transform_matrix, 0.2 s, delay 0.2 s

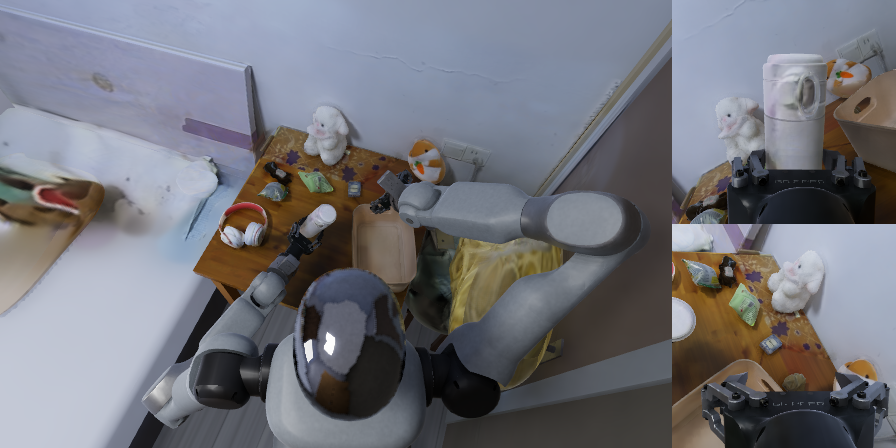R 546 -112 337, 67 16 -73, 62 -67 42, 102. L 525 100 166, 89 -41 -21, -46 -76 -45, 66. Camera -113 9 1271, 50 2 -87, 2 -100 -1
right matrix: 0.416 0.618 0.667 0.546 0.727 -0.667 0.163 -0.112 0.546 0.417 -0.727 0.337; gripper: 0.102
left matrix: -0.023 -0.460 0.888 0.525 -0.502 -0.762 -0.408 0.100 0.865 -0.455 -0.213 0.166; gripper: 0.066

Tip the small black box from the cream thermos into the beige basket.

right matrix: 0.277 0.691 0.668 0.502 0.833 -0.520 0.191 -0.091 0.479 0.503 -0.719 0.329
left matrix: -0.127 -0.513 0.849 0.534 -0.612 -0.633 -0.475 0.071 0.781 -0.580 -0.233 0.190; gripper: 0.025
